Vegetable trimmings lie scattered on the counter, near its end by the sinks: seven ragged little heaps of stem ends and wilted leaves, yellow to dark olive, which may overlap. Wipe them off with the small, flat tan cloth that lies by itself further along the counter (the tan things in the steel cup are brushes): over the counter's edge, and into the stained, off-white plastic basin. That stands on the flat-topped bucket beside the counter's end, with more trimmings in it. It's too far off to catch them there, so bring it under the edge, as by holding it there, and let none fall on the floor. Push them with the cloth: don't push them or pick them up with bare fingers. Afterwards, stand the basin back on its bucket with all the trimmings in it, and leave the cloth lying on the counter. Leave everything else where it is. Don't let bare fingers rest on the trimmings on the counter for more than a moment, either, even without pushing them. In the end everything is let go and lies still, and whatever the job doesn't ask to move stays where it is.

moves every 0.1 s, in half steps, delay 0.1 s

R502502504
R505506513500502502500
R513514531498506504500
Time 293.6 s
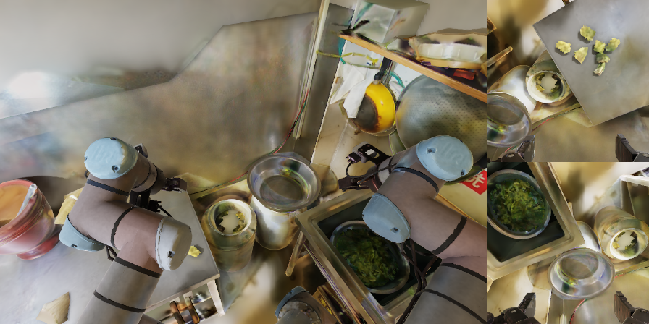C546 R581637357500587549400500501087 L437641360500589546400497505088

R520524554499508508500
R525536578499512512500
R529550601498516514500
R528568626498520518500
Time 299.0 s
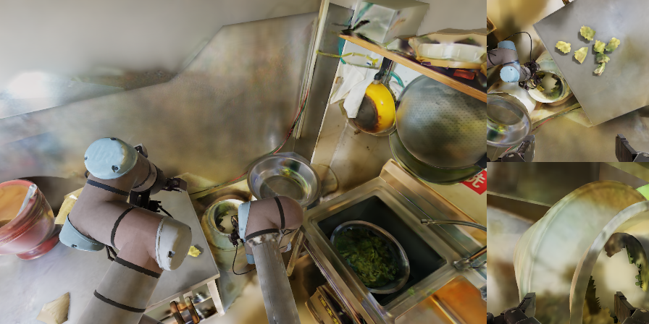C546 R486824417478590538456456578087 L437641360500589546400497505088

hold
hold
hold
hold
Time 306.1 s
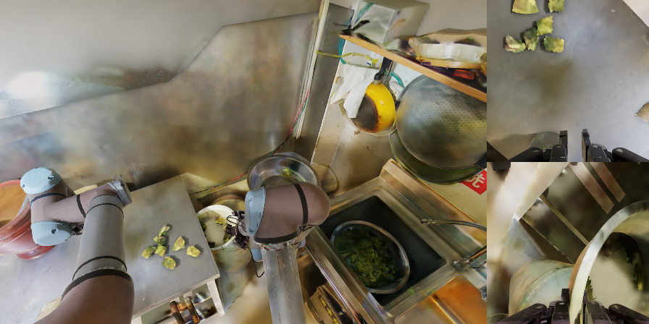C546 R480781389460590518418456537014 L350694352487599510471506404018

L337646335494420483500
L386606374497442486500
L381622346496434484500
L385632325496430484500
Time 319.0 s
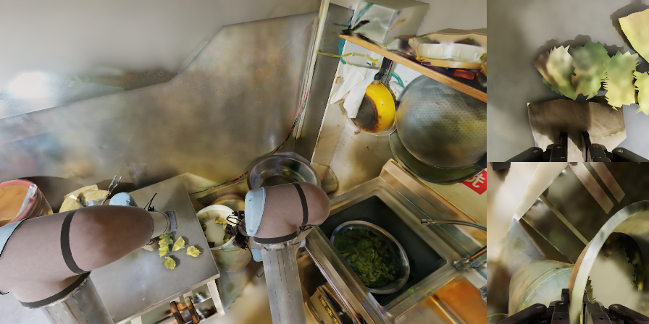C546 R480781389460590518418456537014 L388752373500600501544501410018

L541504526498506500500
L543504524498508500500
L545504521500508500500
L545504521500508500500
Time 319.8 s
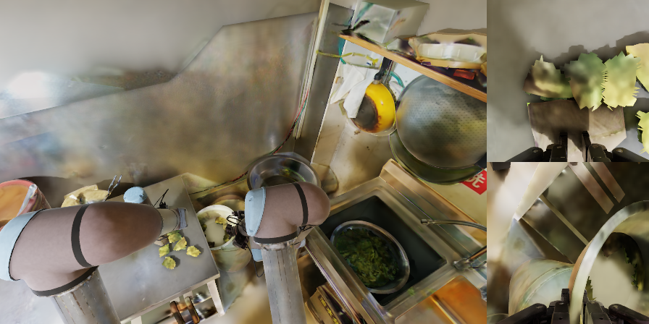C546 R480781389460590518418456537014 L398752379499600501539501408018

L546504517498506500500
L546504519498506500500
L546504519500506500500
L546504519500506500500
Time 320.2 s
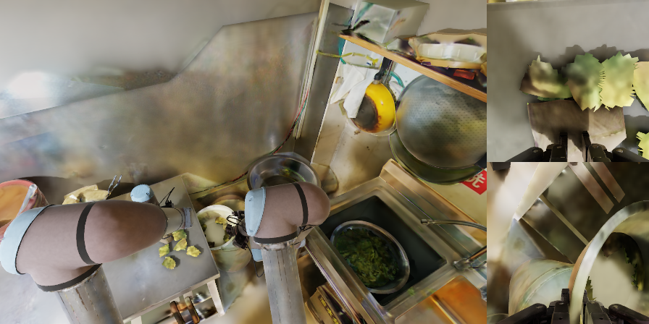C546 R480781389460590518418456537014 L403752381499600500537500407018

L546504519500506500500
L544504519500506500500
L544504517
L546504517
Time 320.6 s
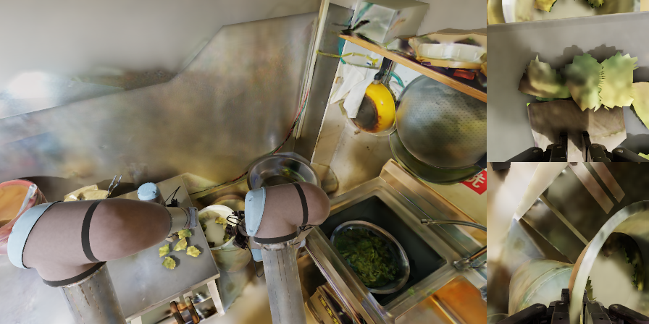C546 R480781389460590518418456537014 L409752384499600500534501406018

L546504517498504500500
L546504517
L546504517498504500500
L546504517
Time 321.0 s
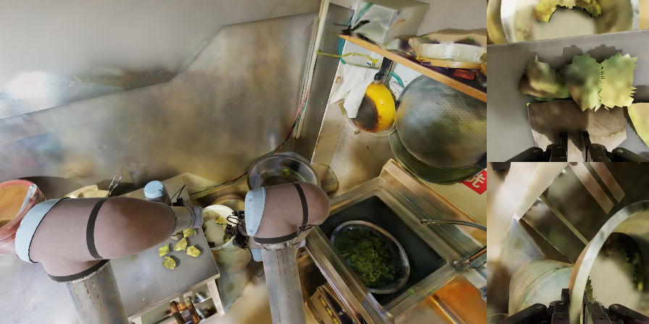C546 R480781389460590518418456537014 L414752386499600500533500406018

L546504517
L546504517500504500500
L546504517
L546504517
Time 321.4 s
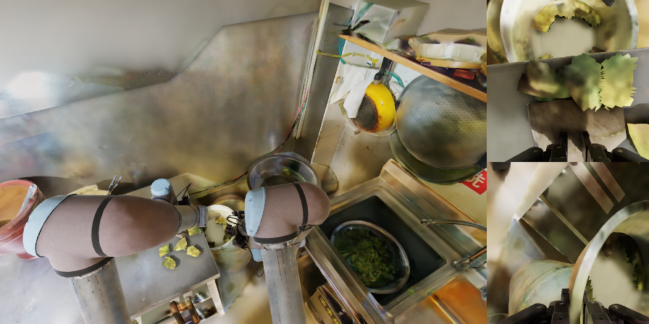C546 R480781389460590518418456537014 L420752388499600500532500405018

L548504517
L548504517
L548504517
L546504517
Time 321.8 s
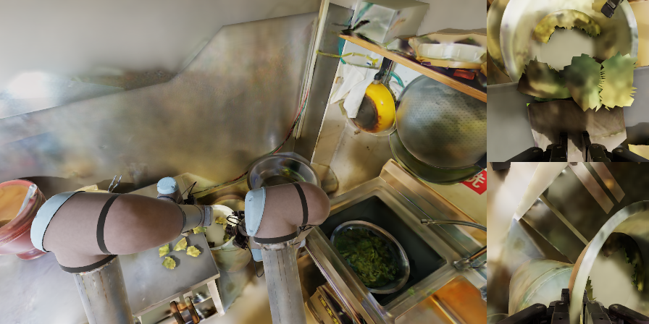C546 R480781389460590518418456537014 L425752390499600501531501405018

L546504517
L546504517
L546504517
L546504515
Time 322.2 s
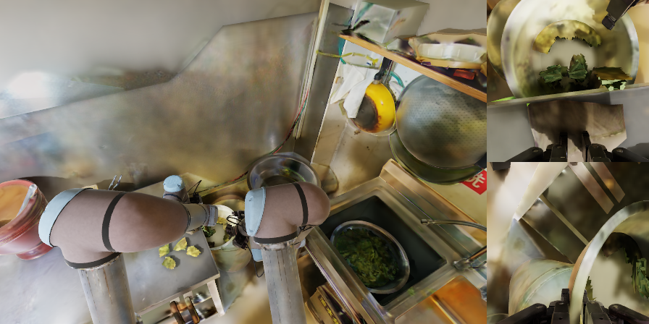C546 R480781389460590518418456537014 L431752393499600501531501405018

L548504515
L538504512
L515504504
L494504497
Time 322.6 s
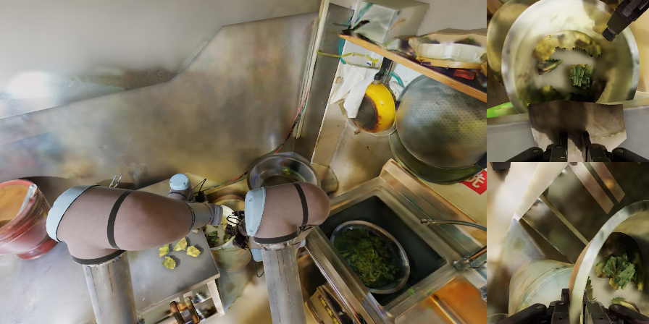C546 R480781389460590518418456537014 L436752394499600501531501405018

L475504489498498500500
L464504484
L456504481498496500500
L453504479
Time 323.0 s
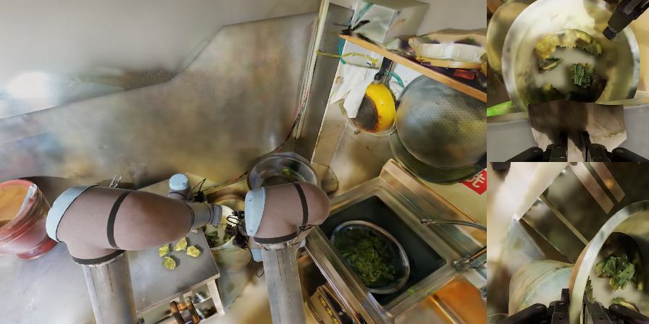C546 R480781389460590518418456537014 L433752394499600500531500405018

L453504479500494500500
L453504479
L453504479
L453502479500494500500
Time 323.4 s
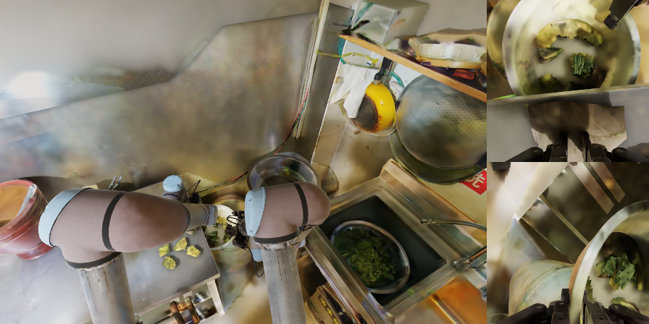C546 R480781389460590518418456537014 L428752392499600500533501406018

L451502479
L451502479498494500500
L451502479
L453502479498494500500
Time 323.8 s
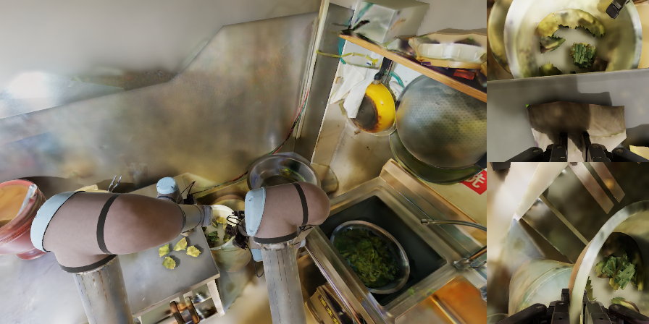C546 R480781389460590518418456537014 L422752390499600500535501406018

L453502477
L453502477500494500500
L453502477
L453502477500494500500
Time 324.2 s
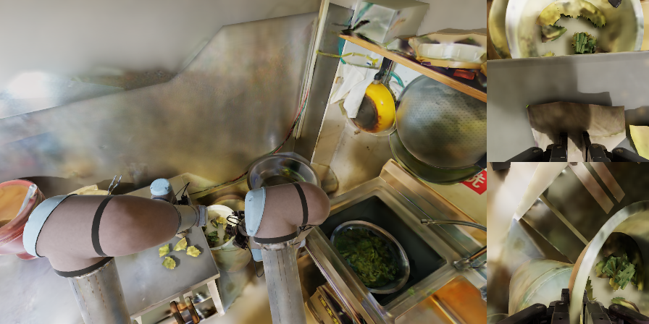C546 R480781389460590518418456537014 L416752387499600500537500407018

L453502477
L453502477500494500500
L453502477
L455502477500494500500
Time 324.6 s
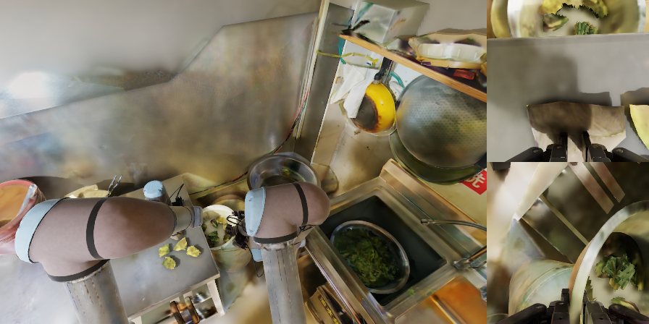C546 R480781389460590518418456537014 L411752385499600500539501408018

L455502477
L455502477500494500500
L455502475
L455502475500494498500
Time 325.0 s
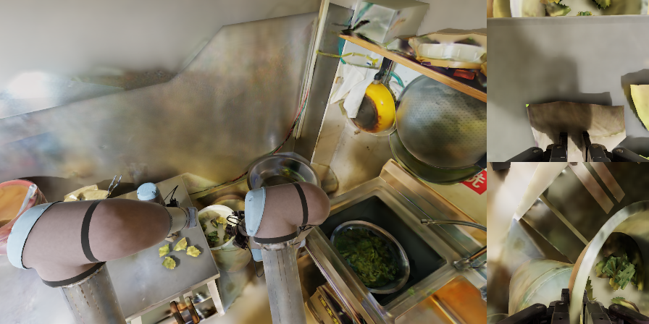C546 R480781389460590518418456537014 L406752382499600500541501409018

L455502475
L455504475498494498500
L455504475
L455504475498494500500
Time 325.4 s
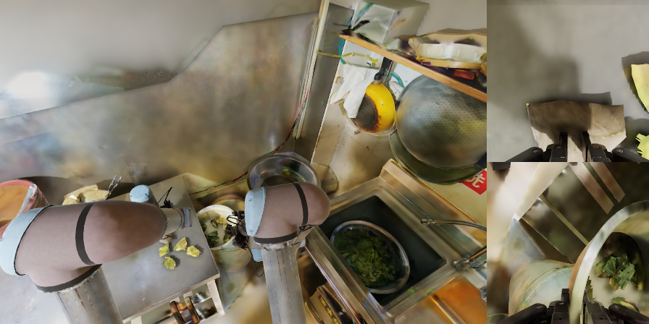C546 R480781389460590518418456537014 L400752380500600500543500410018

L455502475500494500500
L455502477500494500500
L455502477
L457502476500494500500
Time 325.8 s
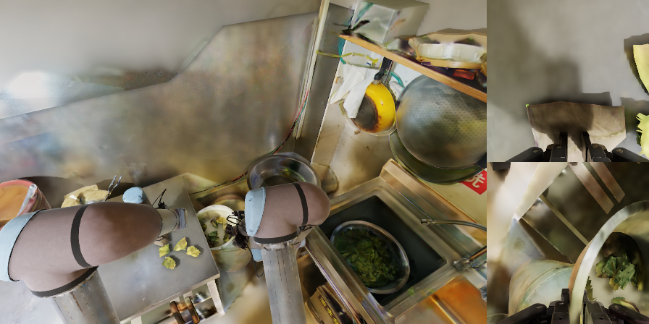C546 R480781389460590518418456537014 L395752377500600500546500411018

L459502478
L466502480
L468502481500496500500
L472502483
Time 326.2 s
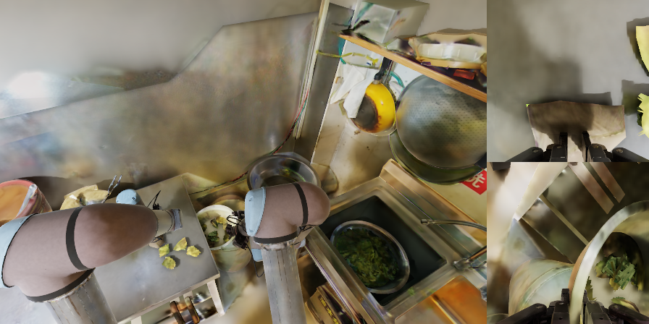C546 R480781389460590518418456537014 L390752375500600500547500412018

L474502485
L476502484500496500500
L478502486
L479502488
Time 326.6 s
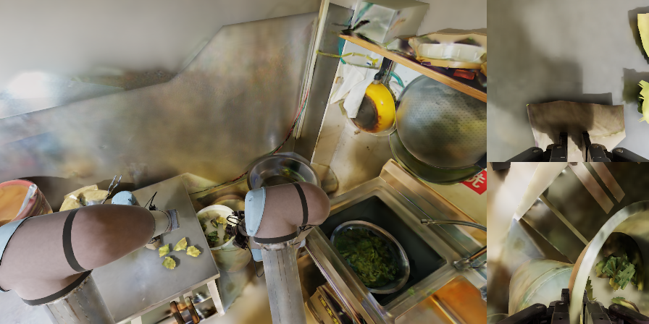C546 R480781389460590518418456537014 L387752373500600500548500412018

L481502488
L483502490
L485502490498498500500
L485504492
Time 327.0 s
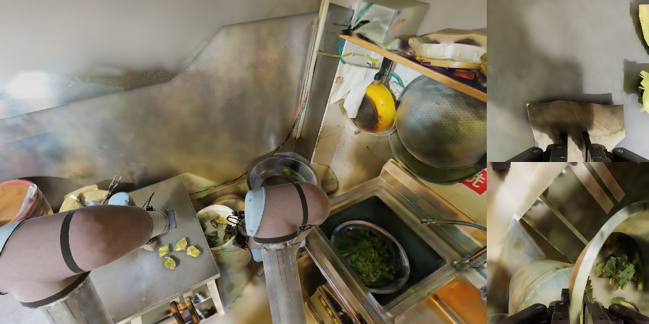C546 R480781389460590518418456537014 L385752372500600500549500413018

L487504493
L487504493
L489504493
L489504493
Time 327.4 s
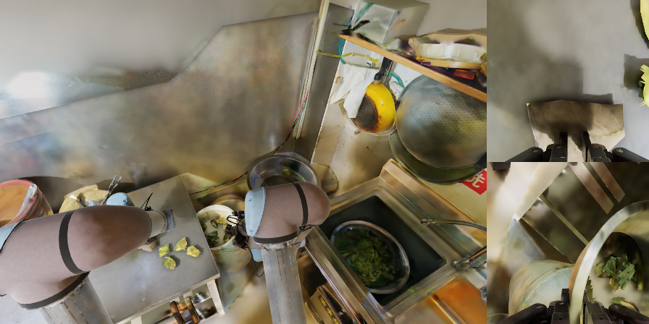C546 R480781389460590518418456537014 L384752371500600500549500413018

L491504493500498500500
L491504495
L491504495
L491504495
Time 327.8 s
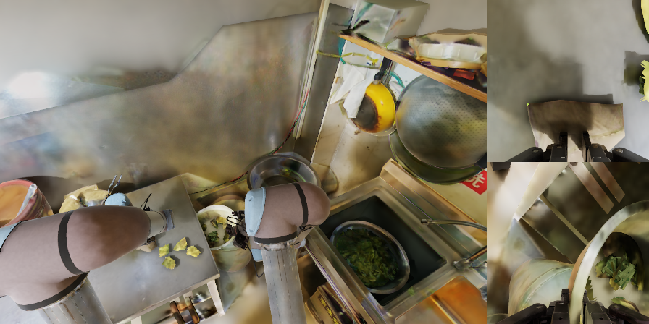C546 R480781389460590518418456537014 L383752371500600500550500413018

L491504495
L491504493
L493504495
L493504495
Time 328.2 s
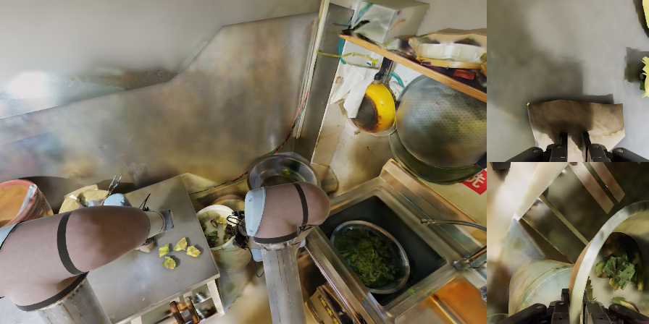C546 R480781389460590518418456537014 L382752370500600500550500414018

L493504495
L496504496
L496504496
L498504498
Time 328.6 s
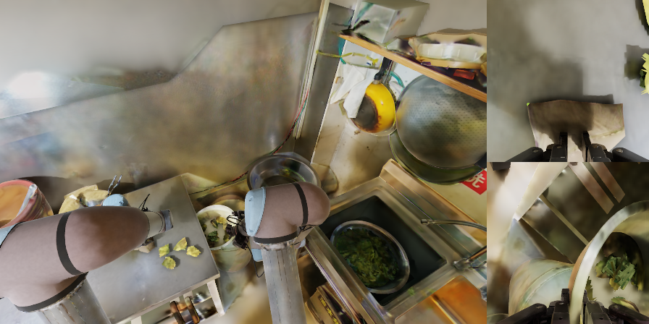C546 R480781389460590518418456537014 L381752370500600500550500414018

L498504498
L500500500
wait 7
R517500470
R545500413
R558498385
R551494398
R536494428
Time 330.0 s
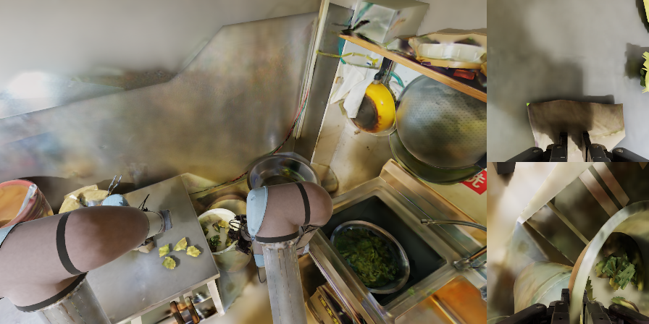C546 R485782380460590518418456537014 L381752370500600500550500414018

R520494458
R510496479
R503496492
R502498498
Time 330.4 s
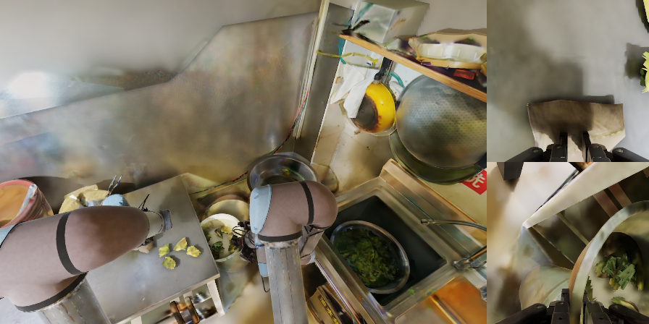C546 R487781375460590518418456537014 L381752370500600500550500414018

hold
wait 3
L505500489
L508500477500498500500
L512500466
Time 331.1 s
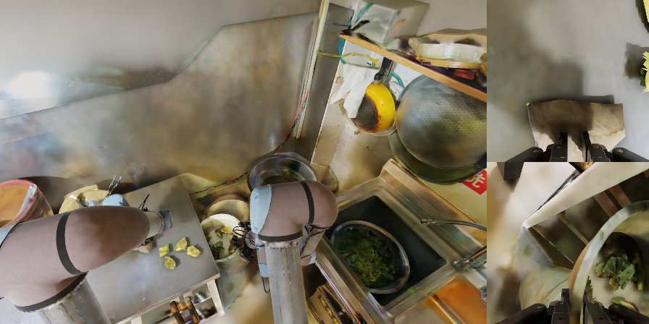C546 R487781375460590518418456537014 L381752370500600500550500414018

L514500458500496500500
L515500454500494500500
L517500452
L517500452500494500500
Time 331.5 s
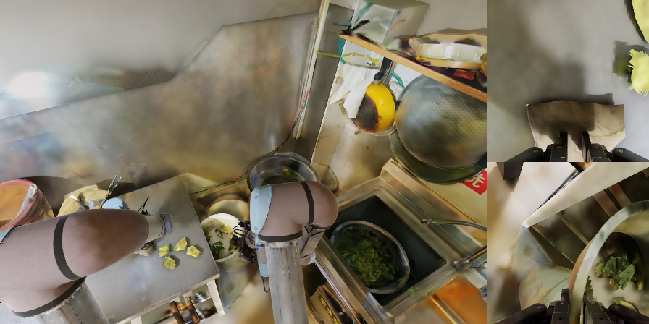C546 R487781375460590518418456537014 L383752365500600500552500414018

L517500452
L517500452500494500500
L517500450
L517500450498494500500
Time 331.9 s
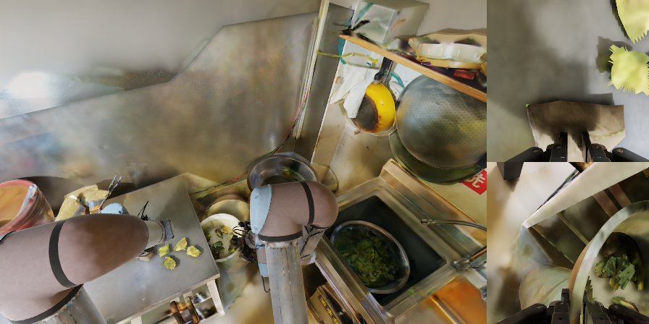C546 R487781375460590518418456537014 L384752359500600500554501416018

L517500452
L517500452498494500500
L517500452
L517500450500494500500
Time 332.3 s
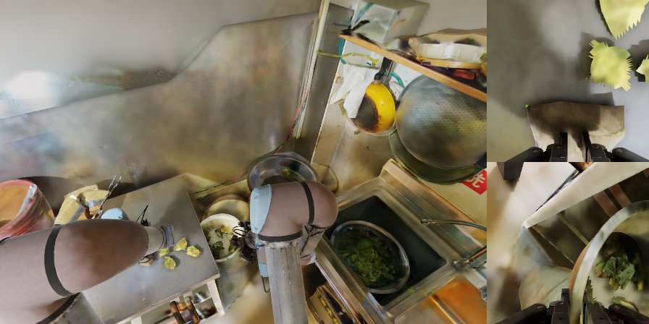C546 R487781375460590518418456537014 L386752354500600500555500417018

L517500452
L519500454500494500500
L523500455500494500500
L528500457500492500500
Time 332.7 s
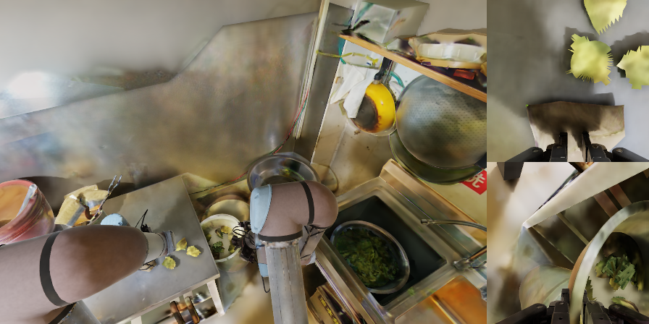C546 R487781375460590518418456537014 L388752348500600500557500418018

L530500459500492500500
L535500468500492500500
L540500476500490500500
L544500483500490500500
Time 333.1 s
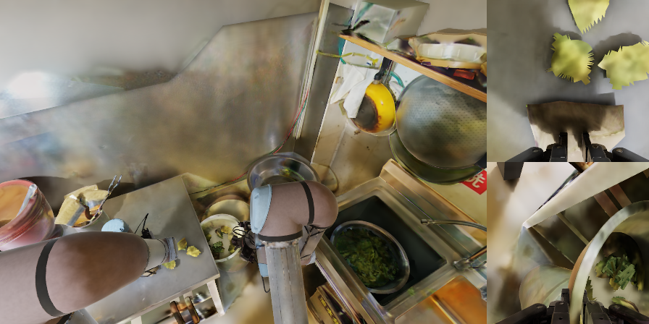C546 R487781375460590518418456537014 L392752344500600500560500420018

L545500487500490500500
L548500495500490500500
L548500501500490500500
L549500505500488500500
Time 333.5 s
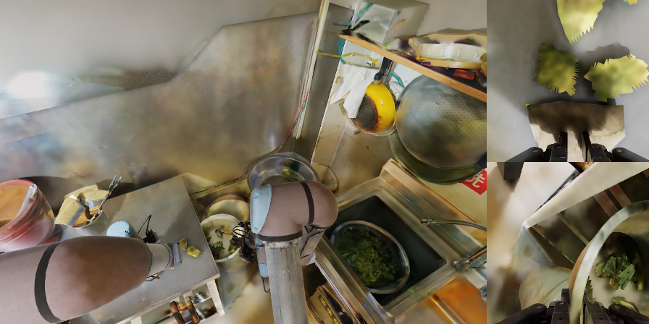C546 R487781375460590518418456537014 L397752343500600500563500423018

L549500509500488500500
L547500511500490500500
L548500513500490500500
L548500513500490500500
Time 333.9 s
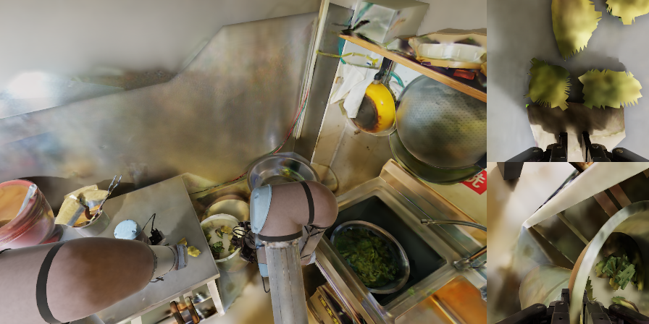C546 R487781375460590518418456537014 L403752344500600500567500426018

L548500513500490500500
L548500515500490500500
L546500517500492500500
L546500519500492500500
